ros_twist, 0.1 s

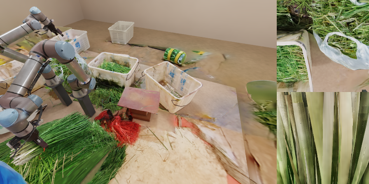R -546 -491 569, -2 -1 -100, 5 100 -1, 78. L 370 272 819, 46 0 -89, -1 100 0, 87. Camera -557 -1173 1350, 63 30 -71, 43 -91 0

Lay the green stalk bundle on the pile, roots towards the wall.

right_twist: {linear: {x: 0.000, y: 0.000, z: 0.000}, angular: {x: 0.00, y: 0.00, z: 0.00}}
right_gripper: {position: 0.038}
left_twist: {linear: {x: 0.000, y: 0.000, z: 0.000}, angular: {x: 0.00, y: 0.00, z: 0.00}}
left_gripper: {position: 0.087}
